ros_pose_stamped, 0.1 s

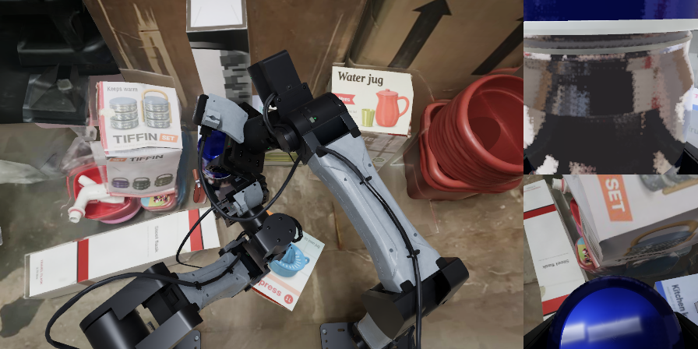R 335 62 296, 10 74 -67, 98 -17 -4, 68. L 328 60 182, 85 52 -1, 52 -85 -2, 73. Camera 71 -3 870, 35 -2 -94, -5 -100 0
right_pose: {position: {x: 0.3347, y: 0.0620, z: 0.2961}, orientation: {x: -0.705, y: -0.581, z: -0.298, w: 0.278}}
right_gripper: {position: 0.0676}
left_pose: {position: {x: 0.3284, y: 0.0597, z: 0.1816}, orientation: {x: -0.685, y: -0.186, z: -0.676, w: 0.198}}
left_gripper: {position: 0.0729}

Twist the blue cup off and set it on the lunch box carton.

right_pose: {position: {x: 0.3323, y: 0.0618, z: 0.3049}, orientation: {x: -0.640, y: -0.646, z: -0.286, w: 0.302}}
right_gripper: {position: 0.0542}
left_pose: {position: {x: 0.3285, y: 0.0599, z: 0.1816}, orientation: {x: -0.685, y: -0.186, z: -0.676, w: 0.198}}
left_gripper: {position: 0.0602}
